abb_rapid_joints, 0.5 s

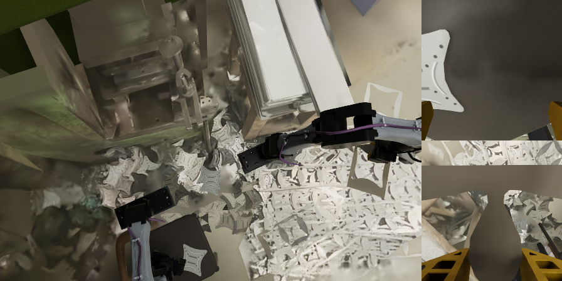R joints -116 107 91 -76 0 15, -149 -555 826, 2 3 -100, -75 66 1, 36. L joints 169 157 51 12 -2 28, -234 291 437, 6 -4 -100, 64 77 1, 93. Camera -72 17 1759, 19 -8 -98, -41 -91 0
T_ROB_R: MoveAbsJ [-116.3,107.4,90.9,-75.9,-0.4,15.4], vmax, fine, tool0;
T_ROB_R: g_MoveTo 35.7;
T_ROB_L: MoveAbsJ [169.2,157.1,51.3,11.8,-1.6,28.5], vmax, fine, tool0;
T_ROB_L: g_MoveTo 93.0;

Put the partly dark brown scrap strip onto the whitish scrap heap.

T_ROB_R: MoveAbsJ [-124.7,116.4,97.7,-71.8,-2.6,18.4], vmax, fine, tool0;
T_ROB_R: g_MoveTo 22.4;
